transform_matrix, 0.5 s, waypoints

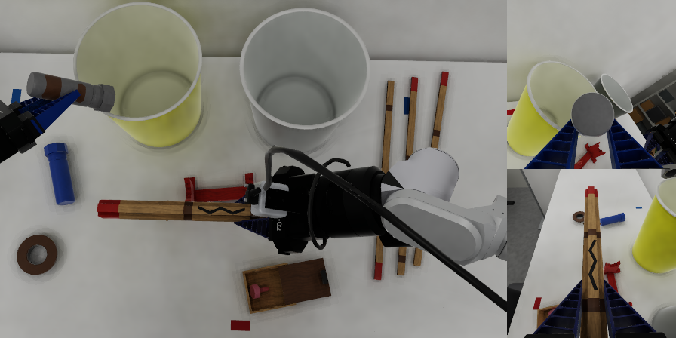R 316 5 221, 1 82 -58, 100 -1 0, 28. L 474 253 304, 67 -73 -16, -46 -58 67, 35. Camera 183 -17 1034, 24 0 -97, 1 -100 0
right matrix: 0.005 1.000 0.009 0.316 0.575 -0.011 0.818 0.005 0.818 0.001 -0.575 0.221; gripper: 0.028
left matrix: 0.582 -0.465 0.668 0.474 0.373 -0.577 -0.727 0.253 0.723 0.672 -0.162 0.304; gripper: 0.035

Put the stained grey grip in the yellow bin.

right gripper: 0.012
left matrix: 0.408 -0.604 0.685 0.537 0.190 -0.678 -0.710 0.210 0.893 0.420 -0.161 0.282; gripper: 0.021
